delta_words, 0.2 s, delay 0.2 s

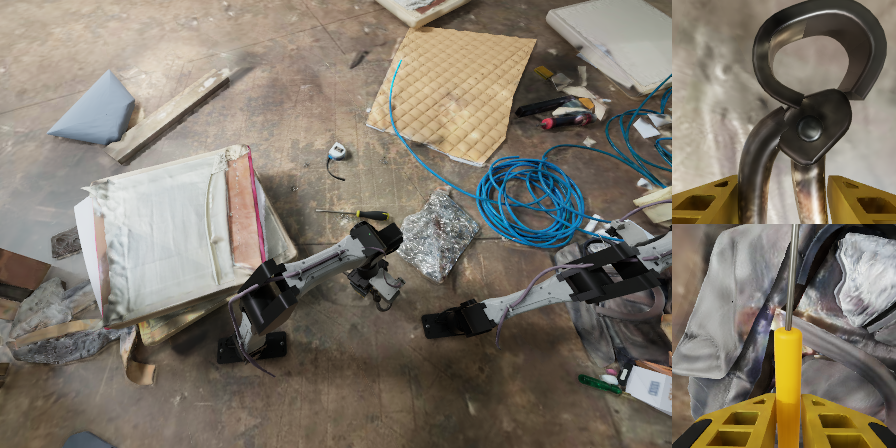R 828 753 240, 17 98 5, 96 -18 22, 11. L 114 803 184, 20 95 -24, -68 -4 -73, 40. Camera 902, 1 90 43, 100 -1 0

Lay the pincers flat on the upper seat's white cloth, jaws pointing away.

R right 1 up 7 near 5 tipright 1 close 11 L right 4 up 42 away 13 tipaway 1 ccw 3 tipright 5 close 40
